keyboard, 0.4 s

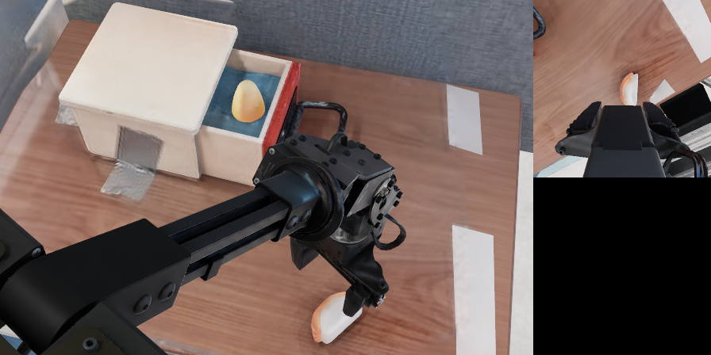R 56 530 232, -3 100 -4, 67 -1 -74, 50. Camera 612, 0 85 53, 100 0 0

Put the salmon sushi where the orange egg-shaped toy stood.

> d4 f13 s10
